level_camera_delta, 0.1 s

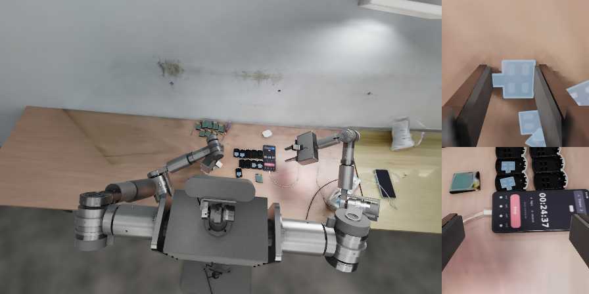R 361 1088 553, -64 77 7, 12 1 99, 62. L -29 1222 542, -1 100 0, -54 0 -84, 23. Camera 1236, 1 88 48, 100 -1 0

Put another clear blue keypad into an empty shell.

R500500500500500500499 L503500503500500499498
